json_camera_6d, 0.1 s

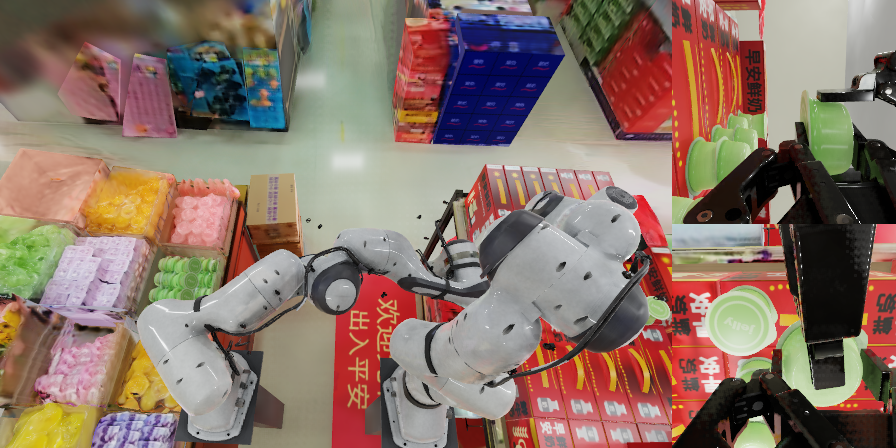R 606 120 1085, -2 51 86, 4 -86 51, 62. L 602 120 1088, 99 -8 7, 2 -51 -86, 33. Camera 1321, 1 -51 -86
{"right": {"position": [0.606, 0.120, 1.085], "rotation": [-0.999, -0.048, 0.008, 0.045, -0.857, 0.514], "gripper": 0.062}, "left": {"position": [0.602, 0.120, 1.088], "rotation": [-0.104, -0.857, 0.505, 0.017, -0.509, -0.861], "gripper": 0.033}}

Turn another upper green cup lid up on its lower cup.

{"right": {"position": [0.605, 0.118, 1.082], "rotation": [-0.999, -0.048, 0.009, 0.046, -0.857, 0.513], "gripper": 0.088}, "left": {"position": [0.601, 0.121, 1.089], "rotation": [-0.101, -0.857, 0.504, 0.018, -0.509, -0.861], "gripper": 0.015}}
